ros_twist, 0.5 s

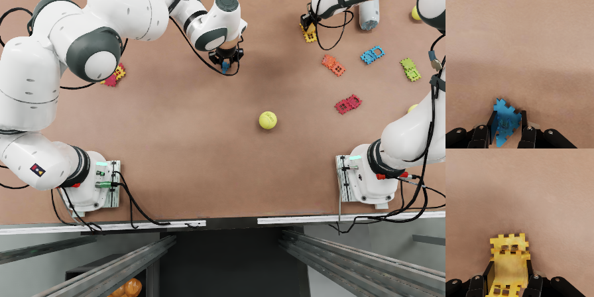R 594 -372 22, 0 0 -100, 44 -90 0, 44. L 425 -5 14, 0 0 -100, 9 -100 0, 33. Camera -168 23 1052, 22 -1 -97, -3 -100 0

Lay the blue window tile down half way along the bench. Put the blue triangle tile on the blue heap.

right_twist: {linear: {x: 0.000, y: 0.000, z: 0.018}, angular: {x: 0.00, y: 0.00, z: 0.00}}
right_gripper: {position: 0.062}
left_twist: {linear: {x: 0.000, y: 0.002, z: 0.022}, angular: {x: 0.00, y: 0.00, z: 0.00}}
left_gripper: {position: 0.061}
